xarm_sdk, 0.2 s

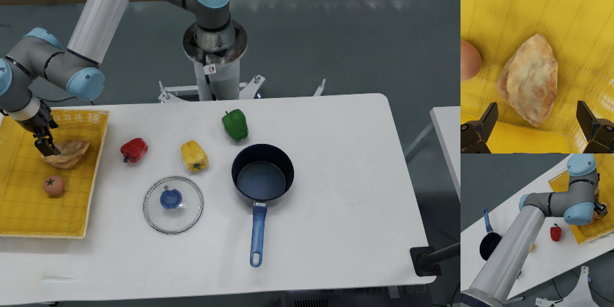R 627 -171 93, -1 1 -100, -72 -69 0, 88. Camera 827 512 1011, -39 -21 -90, -47 88 -1
arm.set_servo_cartesian([626.7, -171.0, 92.6, 179.8, 0.7, -46.2])
arm.set_gripper_position(850)

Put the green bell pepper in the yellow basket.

arm.set_servo_cartesian([627.9, -171.5, 96.5, 180.0, 0.5, -46.2])
arm.set_gripper_position(849)
